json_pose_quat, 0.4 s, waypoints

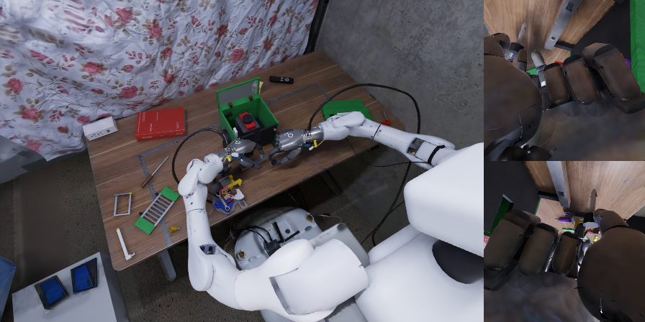R 428 -14 93, 8 46 -89, -60 -69 -41, 18, tips -60 -148 230, -61 -177 229, -25 -142 141, -5 -144 132, 11 -151 128. L 442 47 110, -33 -41 -85, 82 -57 -4, 32, tips -71 143 216, -72 187 220, -35 149 126, -22 154 116, -3 163 109. Camera 30 341 963, 46 -23 -86, -45 -89 0
{"right": {"position": [0.428, -0.014, 0.093], "rotation": [0.236, -0.917, 0.318, 0.039], "gripper": 0.018, "thumb": [-0.060, -0.148, 0.230], "index": [-0.061, -0.177, 0.229], "middle": [-0.025, -0.142, 0.141], "ring": [-0.005, -0.144, 0.132], "little": [0.011, -0.151, 0.128]}, "left": {"position": [0.442, 0.047, 0.110], "rotation": [0.110, 0.849, 0.451, -0.250], "gripper": 0.032, "thumb": [-0.071, 0.143, 0.216], "index": [-0.072, 0.187, 0.220], "middle": [-0.035, 0.149, 0.126], "ring": [-0.022, 0.154, 0.116], "little": [-0.003, 0.163, 0.109]}}

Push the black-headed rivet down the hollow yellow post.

{"right": {"position": [0.441, 0.000, 0.090], "rotation": [0.244, -0.914, 0.319, 0.051], "gripper": 0.000}, "left": {"position": [0.444, 0.029, 0.110], "rotation": [0.112, 0.853, 0.441, -0.257], "gripper": 0.035}}
